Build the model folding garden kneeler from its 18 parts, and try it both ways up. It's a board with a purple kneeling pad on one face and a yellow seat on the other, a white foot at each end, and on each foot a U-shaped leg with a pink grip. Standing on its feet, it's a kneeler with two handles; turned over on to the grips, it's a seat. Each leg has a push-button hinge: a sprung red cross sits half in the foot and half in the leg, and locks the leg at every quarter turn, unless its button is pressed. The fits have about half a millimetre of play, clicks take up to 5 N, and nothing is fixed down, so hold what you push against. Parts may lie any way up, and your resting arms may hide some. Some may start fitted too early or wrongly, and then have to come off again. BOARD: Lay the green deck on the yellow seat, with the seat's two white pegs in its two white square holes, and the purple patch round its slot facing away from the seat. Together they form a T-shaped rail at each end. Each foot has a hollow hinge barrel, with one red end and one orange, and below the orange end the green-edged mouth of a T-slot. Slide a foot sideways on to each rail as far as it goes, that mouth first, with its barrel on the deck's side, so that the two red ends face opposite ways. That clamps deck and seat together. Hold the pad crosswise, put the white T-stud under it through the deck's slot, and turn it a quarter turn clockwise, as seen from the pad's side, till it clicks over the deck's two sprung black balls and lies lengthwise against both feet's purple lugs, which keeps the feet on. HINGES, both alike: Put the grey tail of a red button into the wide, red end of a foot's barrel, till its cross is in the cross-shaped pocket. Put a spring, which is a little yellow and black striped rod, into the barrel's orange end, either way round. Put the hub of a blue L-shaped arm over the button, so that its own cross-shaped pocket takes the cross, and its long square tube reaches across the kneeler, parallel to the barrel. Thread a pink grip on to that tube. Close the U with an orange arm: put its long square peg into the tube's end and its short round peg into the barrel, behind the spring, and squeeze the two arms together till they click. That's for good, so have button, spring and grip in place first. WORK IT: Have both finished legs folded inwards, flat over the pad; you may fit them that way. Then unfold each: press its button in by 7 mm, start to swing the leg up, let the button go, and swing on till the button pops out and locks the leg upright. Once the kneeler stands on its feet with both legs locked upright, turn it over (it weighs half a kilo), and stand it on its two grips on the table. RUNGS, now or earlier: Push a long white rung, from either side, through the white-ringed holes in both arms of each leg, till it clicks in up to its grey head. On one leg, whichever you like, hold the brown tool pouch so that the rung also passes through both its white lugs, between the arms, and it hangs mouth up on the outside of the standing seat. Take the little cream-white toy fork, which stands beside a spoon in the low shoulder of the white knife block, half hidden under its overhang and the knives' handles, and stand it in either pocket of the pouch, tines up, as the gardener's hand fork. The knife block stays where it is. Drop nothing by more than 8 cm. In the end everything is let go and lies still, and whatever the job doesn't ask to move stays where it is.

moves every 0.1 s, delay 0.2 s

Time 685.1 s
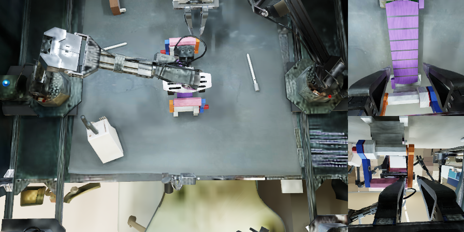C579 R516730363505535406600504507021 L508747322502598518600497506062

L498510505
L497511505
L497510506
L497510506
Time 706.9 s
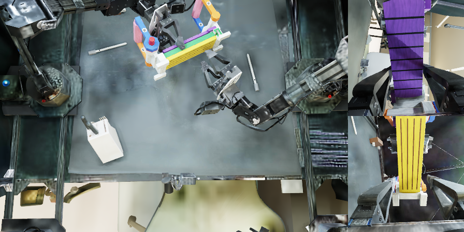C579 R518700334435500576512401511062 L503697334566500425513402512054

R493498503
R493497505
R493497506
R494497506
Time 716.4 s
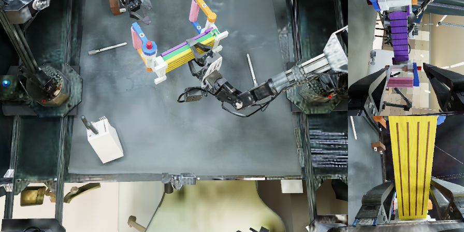C579 R506702344432506573508401515054 L479696364566500425511401510063

R502504506492491487490 L497518536
R502506506491489485490 L498516530
R501507505490488484490 L499512518
R502507504490488484490 L500509509
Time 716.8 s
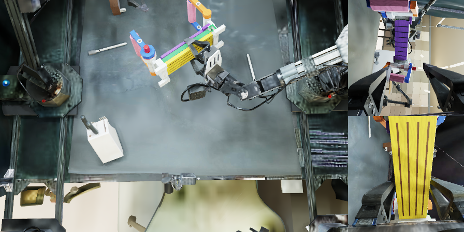C579 R506705345427521565490403520054 L477700377566500425512401510063

R501507503489488484490 L500507503
R500505503489489485490 L500507501
R497501502488489487490 L500507501
R496499501488489487490 L500507501
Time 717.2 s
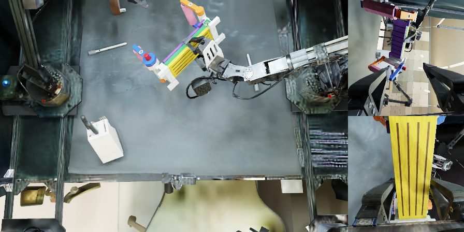C579 R507710346427545552462411524054 L477701379566500425512401510063

R495499500487489488490 L500505501
R494498499486490488490 L500503501
R494498499486490488490 L500502501
R493500499486490488490
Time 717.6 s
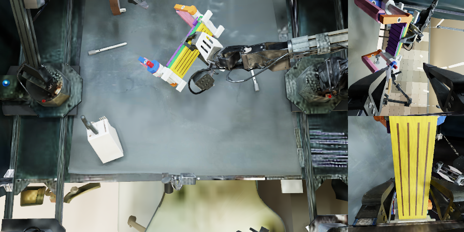C579 R508715348435566538438425524054 L477702380566500425513401511063

R492504500486491487490
R492505500487491486490
R492504499487490486490
R492504499488490487490
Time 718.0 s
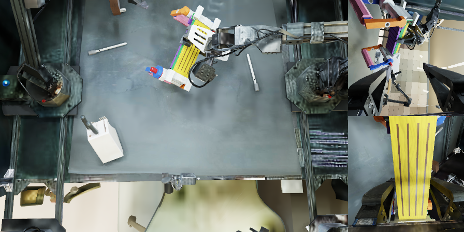C579 R509717349447582521420443522054 L477702380566500425513401511063

R492504500488490487490
R492503500488490486490
R492504500488490486490
R492504500489489486490
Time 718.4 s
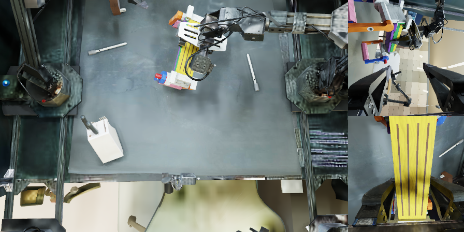C579 R509721350466594505407465515054 L477702380566500425513401512063

R493503500489489486490
R493504500489489486490
R493505499490491490490
R493505498492494494490
